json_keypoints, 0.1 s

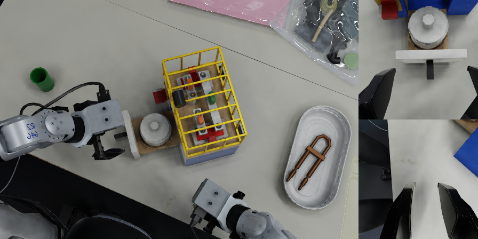R 178 -69 62, 11 66 -74, 99 -17 0, 24. L 239 137 104, 35 -47 -81, -80 -60 0, 79. Camera 101 -53 940, 24 9 -97, 37 -93 0
{"right": {"points": [164.5, -148.1, 150.9, 155.9, -65.3, 61.7, 199.6, -72.8, 61.6]}, "left": {"points": [196.5, 192.4, 200.9, 199.4, 107.0, 103.3, 278.4, 166.1, 103.7]}}

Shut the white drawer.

{"right": {"points": [164.3, -148.0, 150.8, 155.0, -65.0, 61.7, 199.9, -72.7, 61.5]}, "left": {"points": [192.2, 197.0, 170.7, 213.3, 119.6, 76.7, 259.8, 154.5, 76.5]}}
